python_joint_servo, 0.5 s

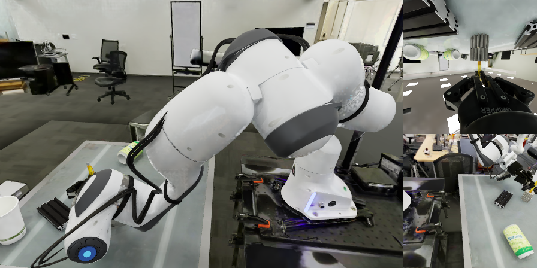R joints 58 62 -41 -96 -56 127 136, 695 62 104, 50 -84 -23, 86 51 -1, 14. Camera 287 593 573, 9 -88 -47, -99 -11 1
arm.servo_j([1.017, 1.082, -0.713, -1.681, -0.984, 2.215, 2.378])
arm.gripper.move(0.014)

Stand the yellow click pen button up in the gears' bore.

arm.servo_j([0.994, 1.106, -0.695, -1.656, -0.968, 2.220, 2.384])
arm.gripper.move(0.000)
